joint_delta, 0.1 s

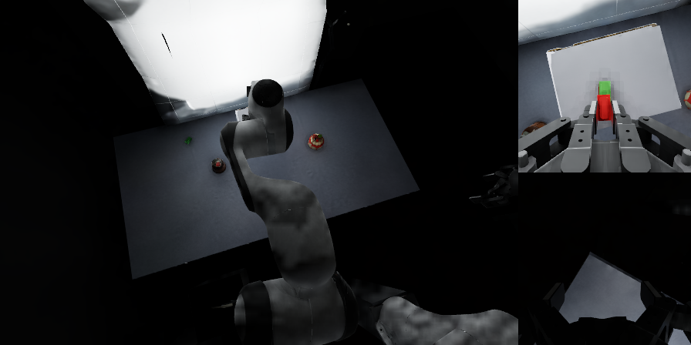R joints 10 -26 -54 -140 -14 127 70, 338 -556 261, 14 9 -99, -53 85 0, 85. L joints -33 43 24 -74 -19 132 -39, 785 29 228, 32 -5 -95, -23 -97 -2, 15. Camera 356 166 1009, 30 -9 -95, -29 -96 0

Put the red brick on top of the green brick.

R500500500500500500500501 L517501481504490514527486
